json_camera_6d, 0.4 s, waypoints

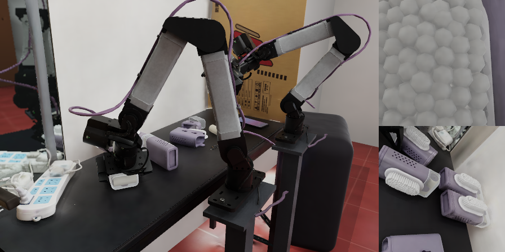R 81 -147 1071, -80 49 -34, -60 -72 36, 89. L -188 142 888, -22 59 78, 93 -12 35, 89. Camera 447, 0 -94 -34
{"right": {"position": [0.081, -0.147, 1.071], "rotation": [0.067, -0.489, -0.870, -0.595, -0.719, 0.359], "gripper": 0.089}, "left": {"position": [-0.188, 0.142, 0.888], "rotation": [-0.303, -0.797, 0.522, 0.928, -0.123, 0.351], "gripper": 0.089}}

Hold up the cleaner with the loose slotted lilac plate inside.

{"right": {"position": [0.081, -0.147, 1.071], "rotation": [0.066, -0.490, -0.869, -0.596, -0.719, 0.359], "gripper": 0.090}, "left": {"position": [-0.171, 0.030, 0.861], "rotation": [-0.450, -0.705, 0.549, 0.877, -0.233, 0.420], "gripper": 0.090}}
